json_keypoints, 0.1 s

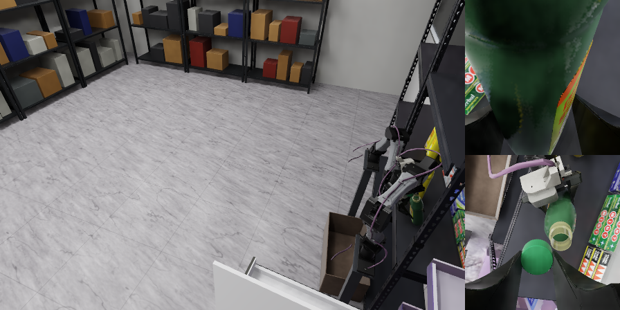R 107 -183 280, 7 66 -74, 88 32 36, 31. L 212 -97 84, 71 -70 -10, -65 -59 -48, 65. Camera -277 -1420 1267, -31 73 -61, 92 39 0
{"right": {"points": [99.4, -262.6, 369.7, 84.8, -191.0, 271.1, 129.7, -174.6, 289.6]}, "left": {"points": [127.3, -12.4, 95.6, 184.6, -121.5, 63.7, 239.6, -71.5, 104.4]}}

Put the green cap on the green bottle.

{"right": {"points": [123.3, -258.7, 377.1, 109.0, -180.2, 286.8, 124.3, -170.3, 295.2]}, "left": {"points": [124.0, -14.6, 101.2, 194.4, -112.3, 81.1, 223.5, -85.3, 101.5]}}
